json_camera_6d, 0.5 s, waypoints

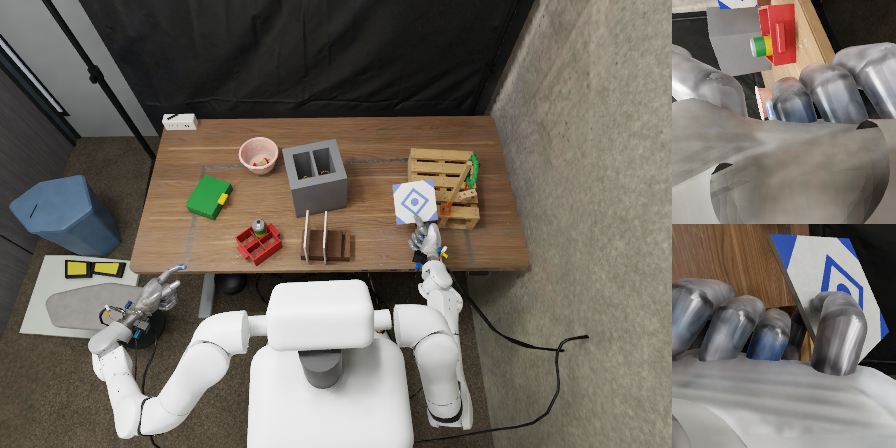R 275 -28 1365, -53 -80 28, -30 -13 -95, 4, tips -42 -162 213, -44 -188 216, -19 -163 137, 2 -167 131, 22 -172 125. L -498 180 1289, 96 -28 6, -16 -35 92, 90, tips -54 116 214, -58 225 215, -11 152 136, 10 155 132, 31 158 127. Camera 1350, -1 -46 -89
{"right": {"position": [0.275, -0.028, 1.365], "rotation": [-0.792, 0.587, 0.167, -0.296, -0.130, -0.946], "gripper": 0.004, "thumb": [-0.042, -0.162, 0.213], "index": [-0.044, -0.188, 0.216], "middle": [-0.019, -0.163, 0.137], "ring": [0.002, -0.167, 0.131], "little": [0.022, -0.172, 0.125]}, "left": {"position": [-0.498, 0.180, 1.289], "rotation": [0.234, 0.893, 0.384, -0.160, -0.355, 0.921], "gripper": 0.090, "thumb": [-0.054, 0.116, 0.214], "index": [-0.058, 0.225, 0.215], "middle": [-0.011, 0.152, 0.136], "ring": [0.010, 0.155, 0.132], "little": [0.031, 0.158, 0.127]}}

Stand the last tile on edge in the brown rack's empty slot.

{"right": {"position": [0.218, -0.024, 1.337], "rotation": [-0.524, 0.560, 0.641, -0.558, 0.343, -0.756], "gripper": 0.000, "thumb": [-0.042, -0.162, 0.213], "index": [-0.044, -0.188, 0.216], "middle": [-0.019, -0.163, 0.137], "ring": [0.001, -0.167, 0.131], "little": [0.022, -0.172, 0.125]}, "left": {"position": [-0.497, 0.180, 1.289], "rotation": [0.233, 0.893, 0.384, -0.159, -0.355, 0.921], "gripper": 0.092, "thumb": [-0.054, 0.116, 0.214], "index": [-0.058, 0.225, 0.215], "middle": [-0.011, 0.152, 0.136], "ring": [0.010, 0.155, 0.132], "little": [0.031, 0.158, 0.127]}}
